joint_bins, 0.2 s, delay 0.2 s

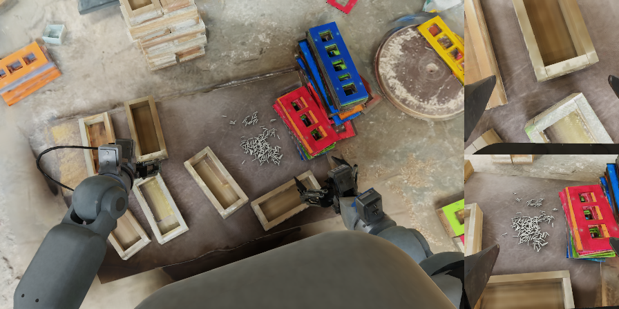R joints -116 68 34 121 17 -13 -2, 295 -247 226, 79 14 -60, 18 -98 0, 101. L joints 52 -53 12 -95 -55 43 -23, 471 147 133, 49 -19 -85, -34 -94 2, 100. Camera 104 11 1201, 27 -9 -96, -30 -95 0

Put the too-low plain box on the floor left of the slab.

128 128 128 128 128 128 128 255 112 122 128 153 111 128 120 254
